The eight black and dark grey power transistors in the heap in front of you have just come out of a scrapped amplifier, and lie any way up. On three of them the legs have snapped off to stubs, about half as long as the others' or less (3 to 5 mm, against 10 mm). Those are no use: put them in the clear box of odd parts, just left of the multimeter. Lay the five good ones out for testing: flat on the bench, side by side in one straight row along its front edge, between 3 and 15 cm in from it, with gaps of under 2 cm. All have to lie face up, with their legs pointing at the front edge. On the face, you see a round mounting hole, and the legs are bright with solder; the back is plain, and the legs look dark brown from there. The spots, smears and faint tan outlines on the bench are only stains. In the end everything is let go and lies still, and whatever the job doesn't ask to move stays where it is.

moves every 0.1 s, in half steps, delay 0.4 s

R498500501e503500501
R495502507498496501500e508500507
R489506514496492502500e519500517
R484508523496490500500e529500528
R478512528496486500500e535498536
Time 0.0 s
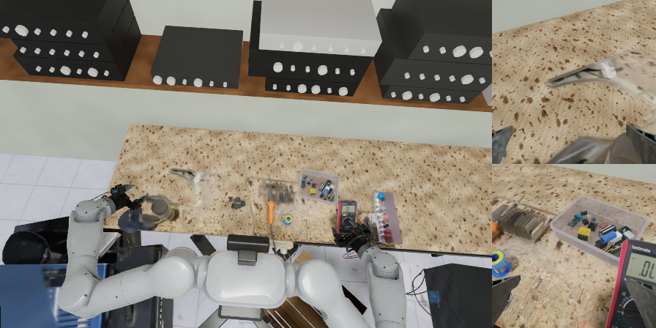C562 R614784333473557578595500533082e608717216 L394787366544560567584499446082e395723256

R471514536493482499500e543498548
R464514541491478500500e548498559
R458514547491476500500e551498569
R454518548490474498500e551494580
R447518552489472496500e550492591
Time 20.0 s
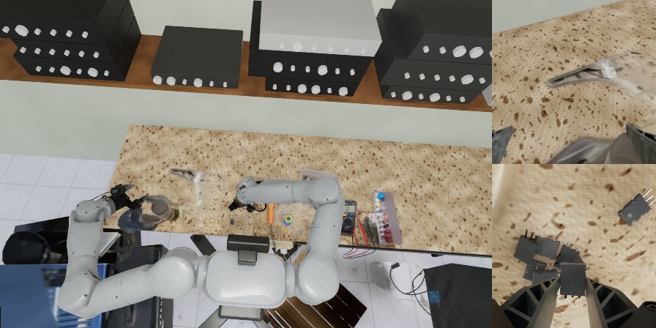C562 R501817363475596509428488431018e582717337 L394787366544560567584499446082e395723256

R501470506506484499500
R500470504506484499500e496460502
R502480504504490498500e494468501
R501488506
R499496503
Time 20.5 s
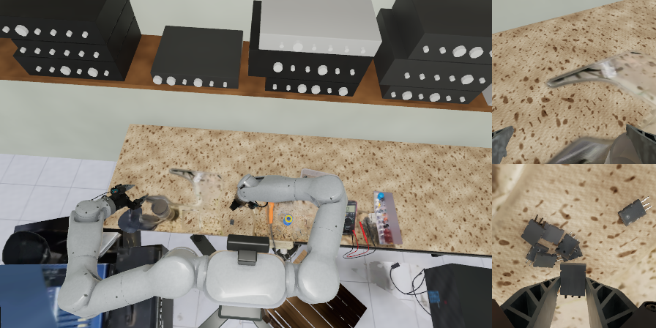C562 R501811364475596509439491421018e583712337 L394787366544560567584499446082e395723256

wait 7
R535508523501506497500e513496496
R629524576506522488500e547484482
R753536625509542478500e588472462
R691520588507532486500e566480471
R728514573506538484500e575480457
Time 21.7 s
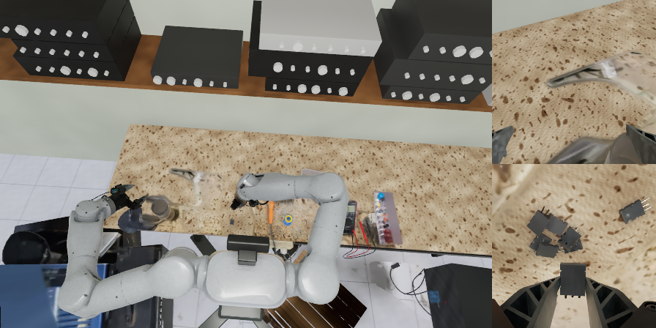C562 R502808364475596509444494418018e583707336 L394787366544560567584499446082e395723256

R795514556505546482500e590476442
R731510538504538485500e568484452
R681502507502528490500e553490457
R640502495501520493500e541492465
R600502496501516493500e528496475
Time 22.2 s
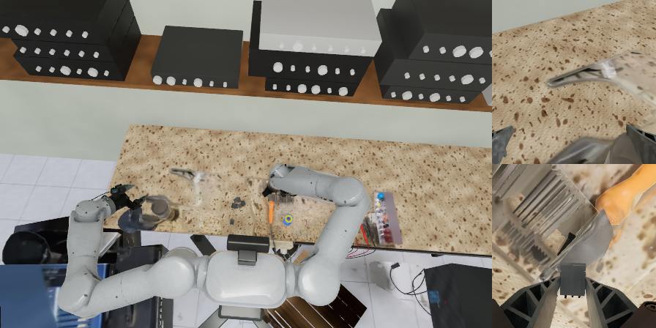C562 R552814385493598518424506436018e597702330 L394787366544560567584499446082e395723256

R518498500
hold
hold
hold
R500510500
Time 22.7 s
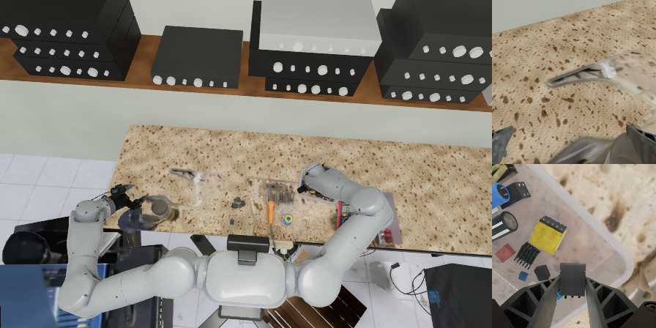C562 R590815387505598519413514452018e609700321 L394787366544560567584499446082e395723256

R500522500
R497530499
R497530499
R497530499
R497532499
R497532499
R496530497
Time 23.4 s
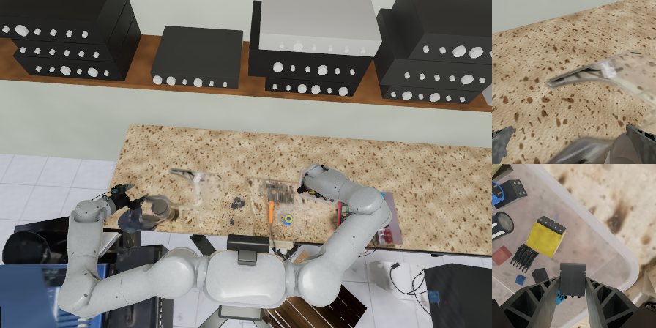C562 R590819387505598520413514452018e608702322 L394787366544560567584499446082e395723256

R496522497
R496516497
R497508499500498500510
R497504499500498500510
R499504498500500500507
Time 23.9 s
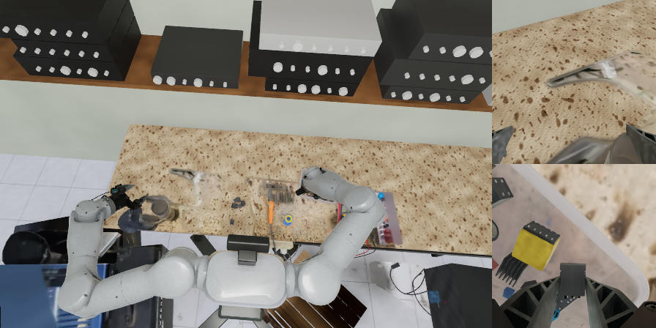C562 R590825388505598520413514452018e607706324 L394787366544560567584499446082e395723256

hold
hold
hold
R499490498
R498478496
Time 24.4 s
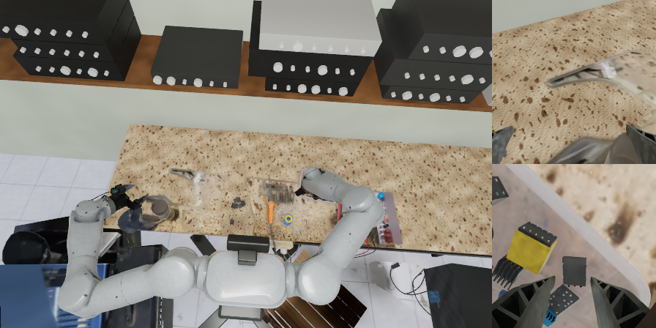C562 R590826388505598520414514452027e606707324 L394787366544560567584499446082e395723256

R499470498499488498500
R503468501500476496500
R503468501499468494500
R501466502498464492500
R500466504498464492500
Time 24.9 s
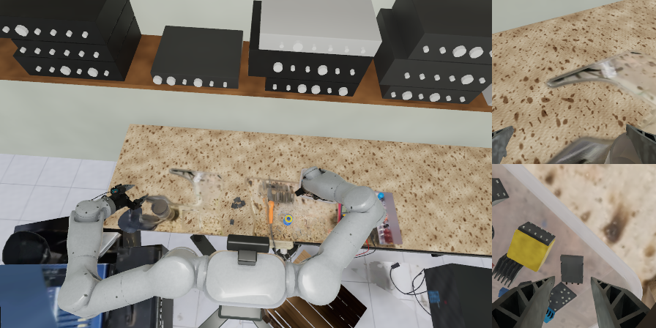C562 R589824387505598519415514450028e606705324 L394787366544560567584499446082e395723256

R498466505499464494500
R500478504500478496500
R501490502501494497500
hold
hold
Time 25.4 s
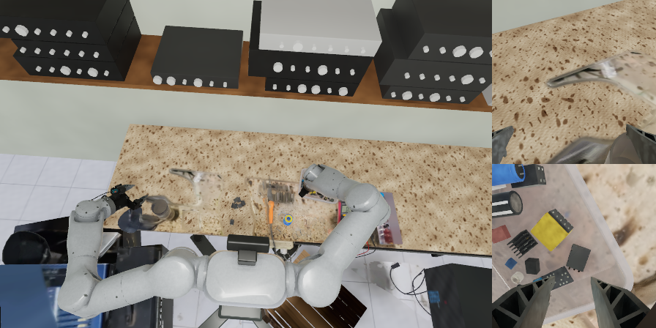C562 R590817387505598519435518426028e606698323 L394787366544560567584499446082e395723256

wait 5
R489498505500496500500e495500504
R456496519500484500500e476500518
R407494533498466501500e448498536
R360496536496448502500e422500551
R324498526494436501500e401502556
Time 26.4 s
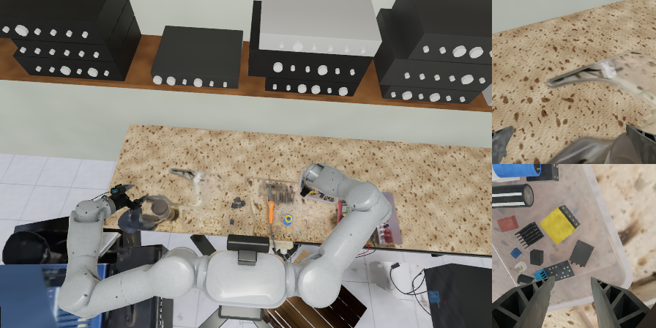C562 R590815387505598520440519422028e604696324 L394787366544560567584499446082e395723256

R298502508490428498500e382506554
R283506486489424496500e369512547
R283512460487422495500e364516536
R296514436485426492500e366520522
R320514424487432491500e375520511
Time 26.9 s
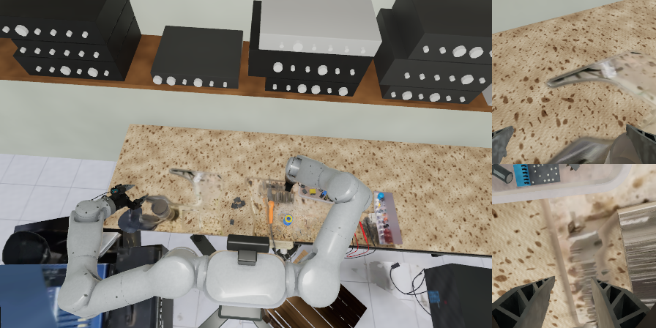C562 R565814393499598518468516407028e592696332 L394787366544560567584499446082e395723256

R350512423488442493500e392520501
R391510435489456492500e418516495
R433506457496472495500e449512496
R468504480497488499500e479506497
R490502494
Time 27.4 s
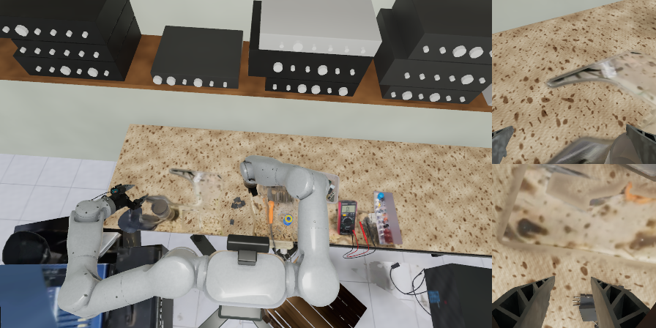C562 R513815381498600503537504407028e559699339 L394787366544560567584499446082e395723256

R496502497
R497502495
R497504495
R496502497
hold
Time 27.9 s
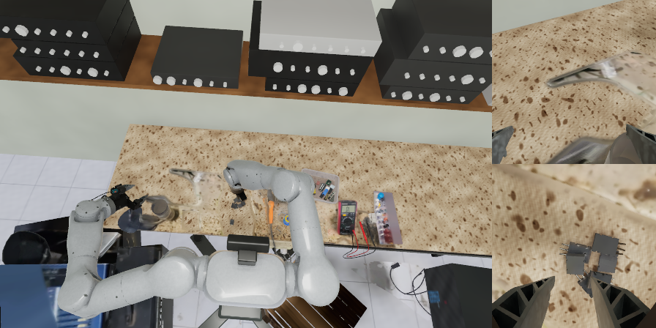C562 R502816375501600500552499415028e549701339 L394787366544560567584499446082e395723256

hold
hold
hold
R500510500
R500520500
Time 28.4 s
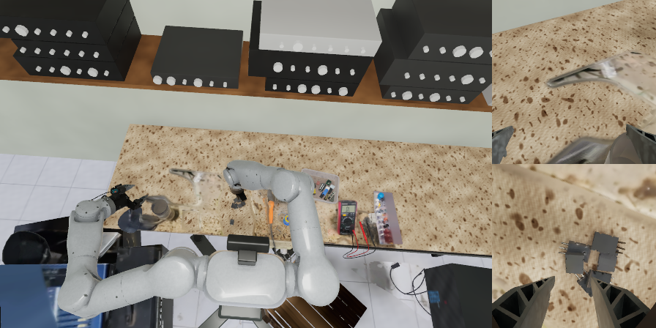C562 R502816374501600499552499415028e549701339 L394787366544560567584499446082e395723256

R502526499
R502526499
R502526499
R500524500
R500524500
R500526500e505526502
R502526499e507528501
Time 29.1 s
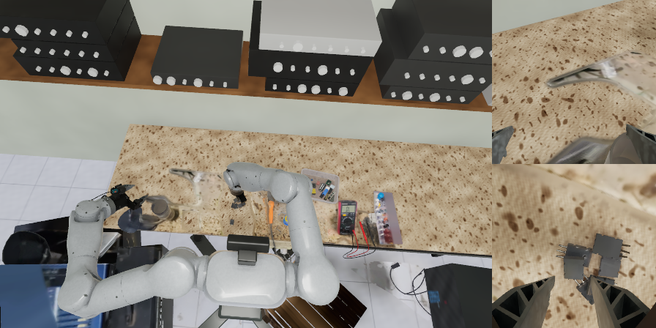C562 R501821374501600499552499415028e548705339 L394787366544560567584499446082e395723256

R503526496
R504518500
R503510501
R501504502502500499487
R501502502502500499487
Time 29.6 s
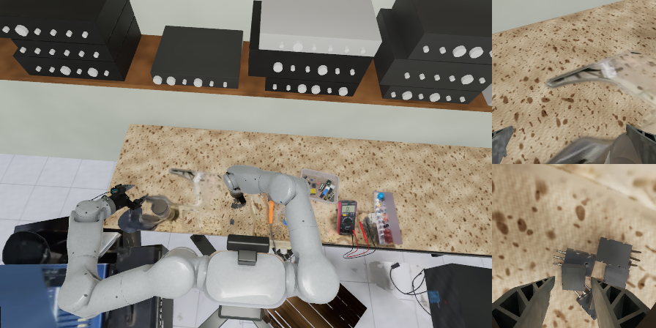C562 R501827374501600499553499415028e548710339 L394787366544560567584499446082e395723256

R503500501500500500492
hold
hold
hold
R503490501500500500507
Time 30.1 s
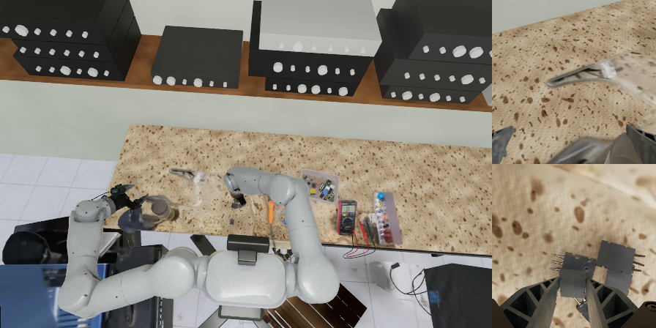C562 R501829374501600499552499415018e548712339 L394787366544560567584499446082e395723256

R501478502
R499470503
R497468504
R499468503
R499468503
R499468503e516484501
R497468504e516484501
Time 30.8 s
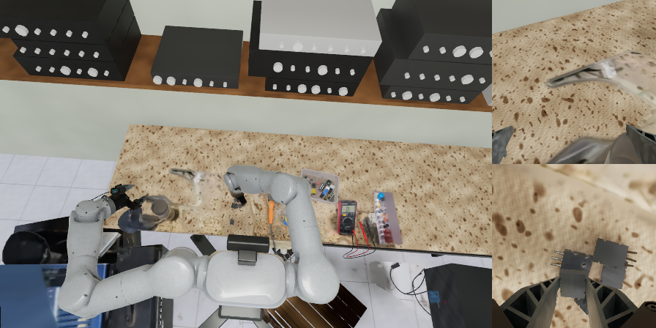C562 R502825374501600499553499415018e549709339 L394787366544560567584499446082e395723256

R497468504
R499468503
R499480503
R499492503
hold
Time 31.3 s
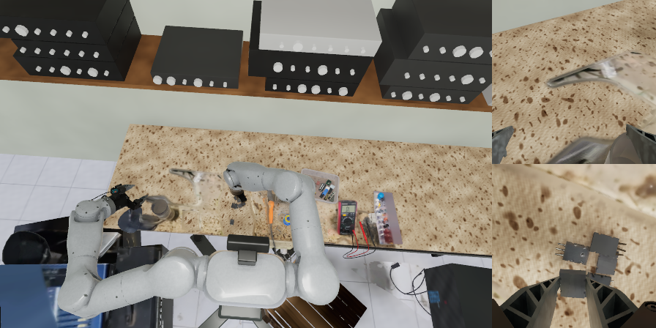C562 R502818374501600499553499415018e552705339 L394787366544560567584499446082e395723256

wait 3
R518498514e509496500
R568498545504502500500e537494502
R640500584509504500500e574488502
R707498598508506498500e607486497
R753498585505508497500e625484487
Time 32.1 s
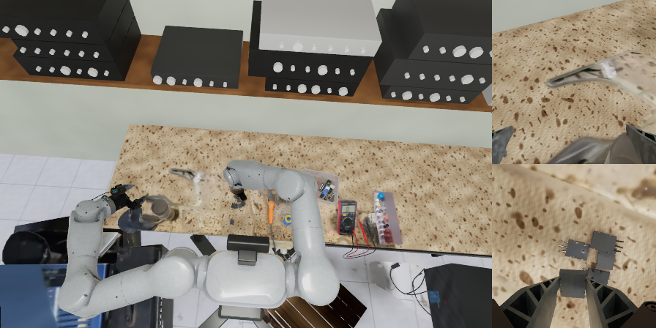C562 R502815374501600499553499415018e554702339 L394787366544560567584499446082e395723256

R774498553504510498500e632484475
R771500515499510498500e629488463
R738502479494508501500e613492457
R687504464494508501500e587496460
R616502469496506500500e555498471
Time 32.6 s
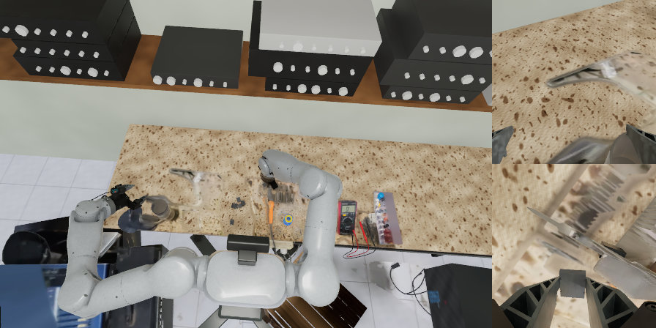C562 R545815392501600504552503415018e574699338 L394787366544560567584499446082e395723256

R547500486e524498486
R510498497
hold
hold
hold
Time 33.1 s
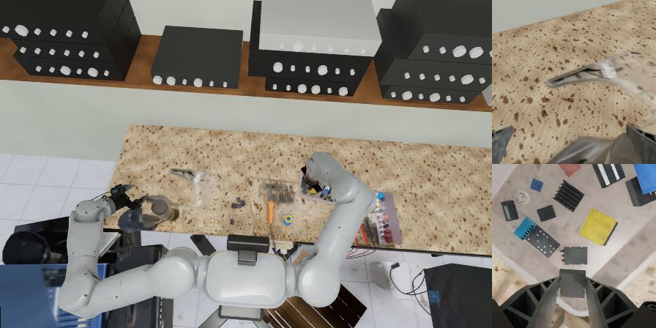C562 R590816387501600499548499412018e596698330 L394787366544560567584499446082e395723256

hold
R500510500
R500518500
R500524500
R497524499
R497526499
R497526499
R499526498
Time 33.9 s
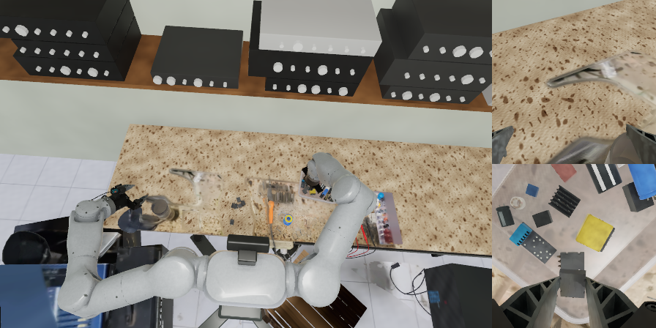C562 R591817387501600500548499412018e596699330 L394787366544560567584499446082e395723256

R497524499
R497518499
R497514499
R498508501501500502514
R497504499501500502510
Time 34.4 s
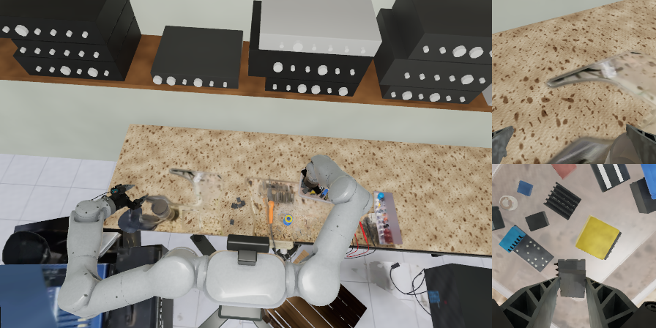C562 R591823387501600500548499412018e595703331 L394787366544560567584499446082e395723256

R500502500500500500505
hold
hold
hold
R499492498
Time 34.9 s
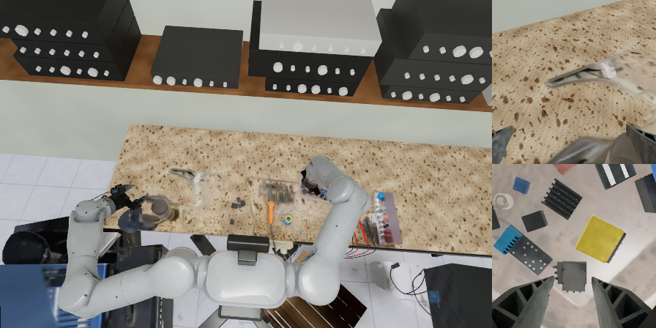C562 R591825387500600500548500412029e595705332 L394787366544560567584499446082e395723256

R500480500
R501472502500510500500
R504472503502518499500
R501472502500526500500
R499470503500534500500
R500470504503534501500
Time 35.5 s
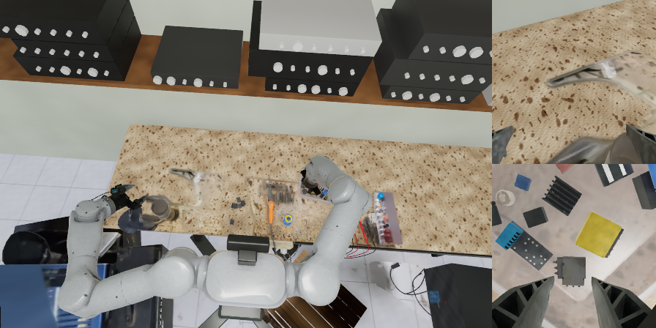C562 R590823387500600499547499412029e595703331 L394787366544560567584499446082e395723256

R499472503501534502500
R501472502500534500500
R499472503500534500500
R498482501501568502500
R501492502502600499500
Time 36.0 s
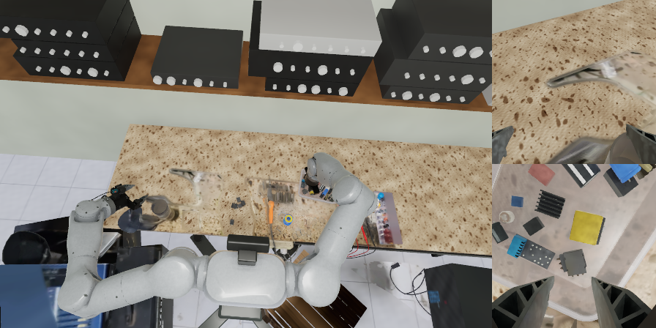C562 R590817387501600500525499403029e597699330 L394787366544560567584499446082e395723256

R502498499500608500500
R498502496499610503500
R501502497500610500500
R502504495498610501500
R501504493499608503500
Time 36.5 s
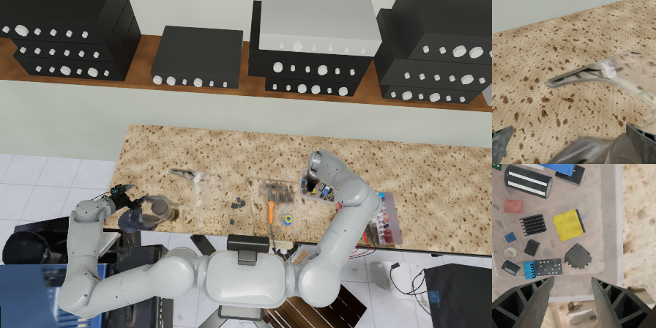C562 R590812388501600500460500409029e600699327 L394787366544560567584499446082e395723256

R503506492498616501500e494494505
R504504489496582500500e485482511
R510498493496552495500e485482510
R510494497498522496500
R504496503
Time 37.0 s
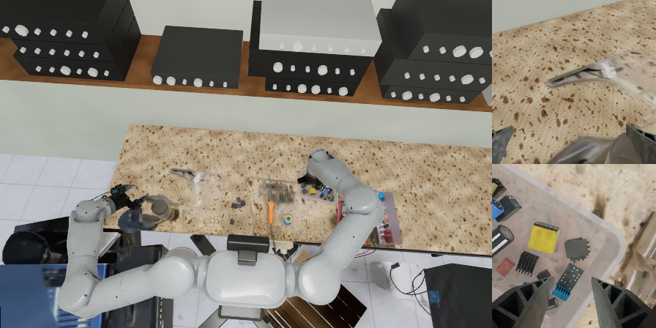C562 R590812389499600501403499476029e606706324 L394787366544560567584499446082e395723256

hold
hold
R478500506500498500500e490498507
R416502514502490504500e466498525
R332508516503478507500e434498543
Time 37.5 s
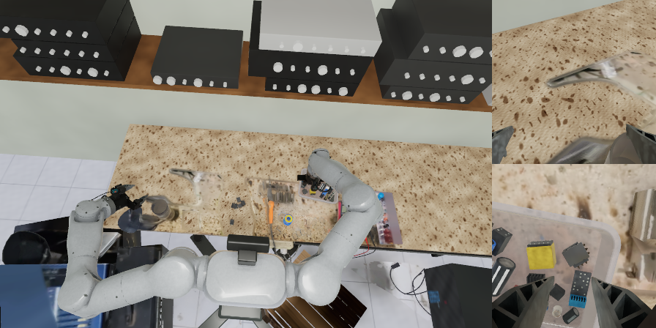C562 R591812388500600499400500504029e605704325 L394787366544560567584499446082e395723256

R264514498501468511500e404500555
R230518468499464512500e383502556
R231520434496464511500e376504546
R259520409494466510500e380504533
R312516408495474507500e401506521
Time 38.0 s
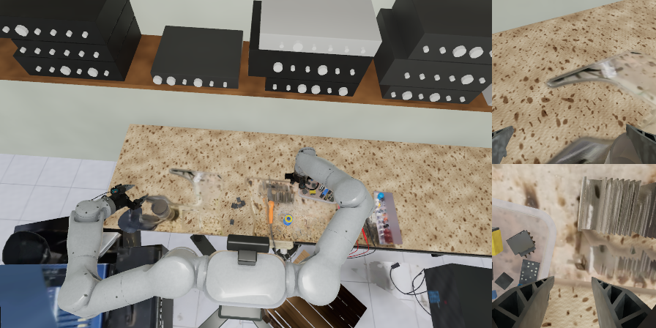C562 R569813390496600501400496496029e596704330 L394787366544560567584499446082e395723256

R386510433495484504500e436504511
R453506467496492502500e472502502
R491502491
hold
hold
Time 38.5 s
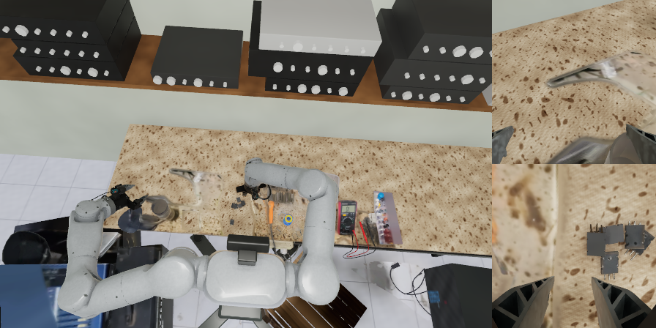C562 R513817374488599497405487472029e570705339 L394787366544560567584499446082e395723256

hold
R501510497
R499520498
R499526498
R499526498
R500526500
R498526501
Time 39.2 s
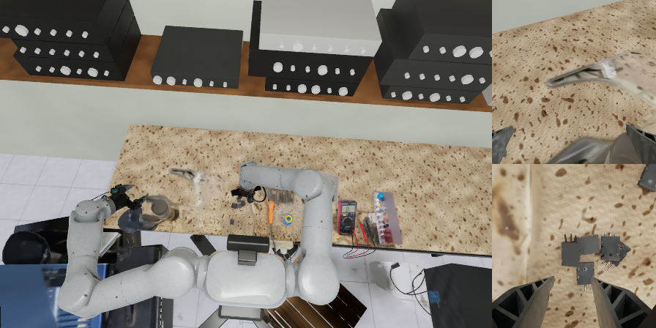C562 R510818372487599495405486470029e567706340 L394787366544560567584499446082e395723256

R497526499
R497524499
R499516498
R498514501
R498516501
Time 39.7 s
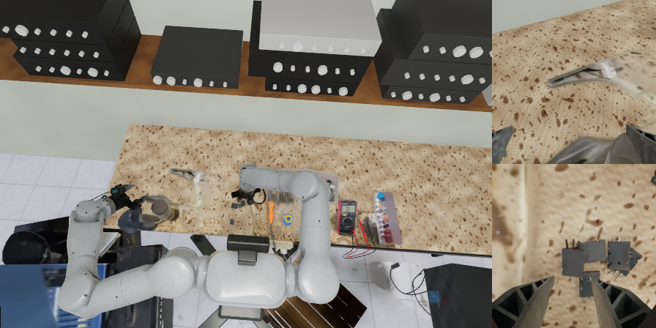C562 R509824372487599495405486470029e566710340 L394787366544560567584499446082e395723256

R497518499
R497512499
R497508499
R500504500500500500486
R500502500500500500486
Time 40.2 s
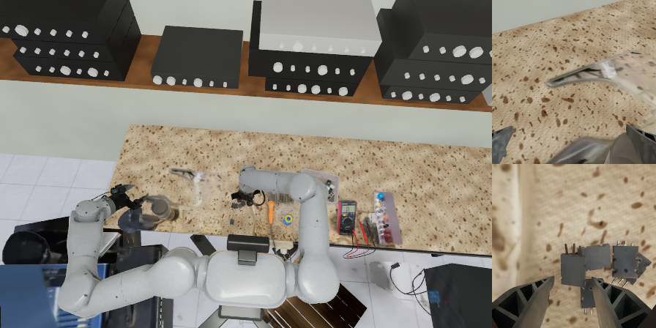C562 R509828372487599495405486470029e564713340 L394787366544560567584499446082e395723256

R500502500502500499492
R500502500
hold
hold
R501492502500500500507
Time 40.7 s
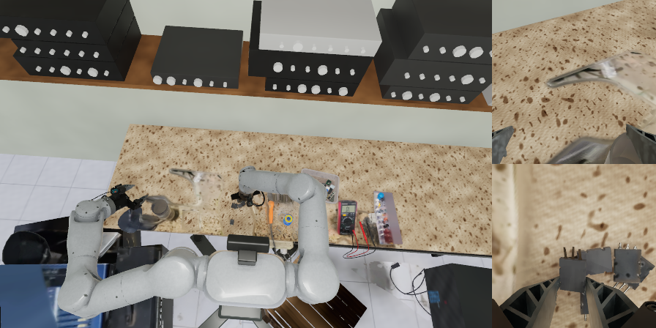C562 R509830372487599495405487470018e564714340 L394787366544560567584499446082e395723256

R501484502
R501476502
R502474504
R502474504
R502474504
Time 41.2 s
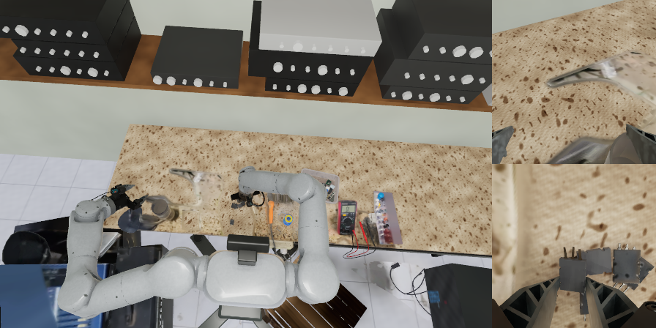C562 R509829371488599495405487470018e564714340 L394787366544560567584499446082e395723256

R499484503
R499492503
hold
hold
hold
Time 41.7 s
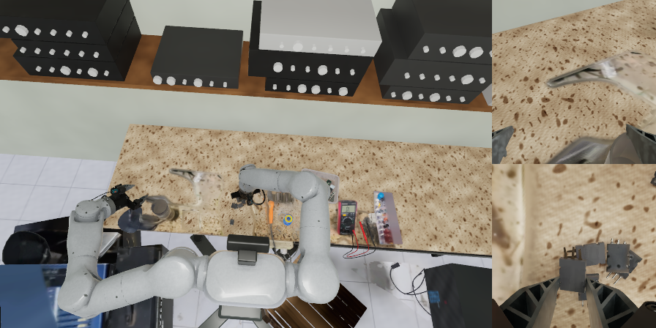C562 R509824371488599495405487470018e565710340 L394787366544560567584499446082e395723256

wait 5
L507500501499500498500e500500500
L525504501497498490500e500502500
L552506502494496478500e501506502
L578510500489496468500e502510504
L599508499485496460500e502512504
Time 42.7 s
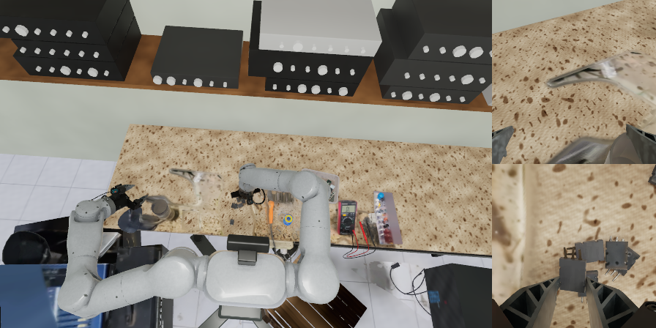C562 R509823372488599495405487470018e566709340 L394787366544560567584498446082e395723256

L617506495482496453500e502514504
L634504487477498447500e503516505
L644500477471500443500e503516505
L649490469467502440500e503516505
L650480461464506439500e503516505
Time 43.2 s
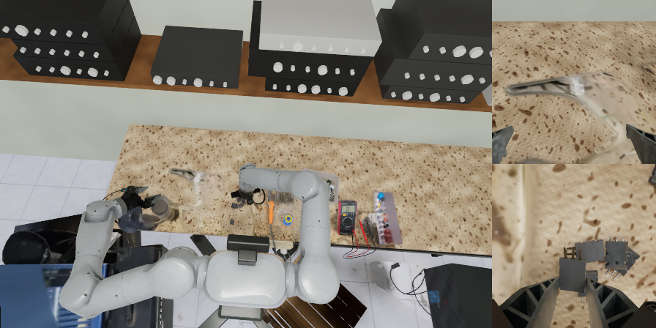C562 R509823372488599495405487470018e566709340 L412789366556553564582471451082e396724257

L647470454463510440500e503518507
L638460450462512443500e503516507
L625454447463514447500e503514505
L608450448466514452500e503512505
L590450452471514458500e502510504
